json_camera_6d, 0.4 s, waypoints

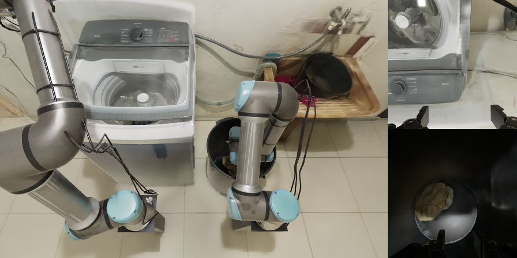R 265 185 1338, 12 54 83, -9 84 -54, 44. L -551 -435 732, 1 -9 100, -100 -2 0, 87. Camera 1681, 1 -49 -87
{"right": {"position": [0.265, 0.185, 1.338], "rotation": [0.989, 0.007, -0.148, -0.086, 0.840, -0.536], "gripper": 0.044}, "left": {"position": [-0.551, -0.435, 0.732], "rotation": [-0.017, 0.996, 0.092, -1.000, -0.018, 0.004], "gripper": 0.087}}

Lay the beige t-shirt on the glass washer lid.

{"right": {"position": [0.291, 0.203, 1.537], "rotation": [0.990, -0.034, -0.139, -0.053, 0.817, -0.575], "gripper": 0.044}, "left": {"position": [-0.551, -0.435, 0.732], "rotation": [-0.018, 0.996, 0.093, -1.000, -0.018, 0.004], "gripper": 0.088}}
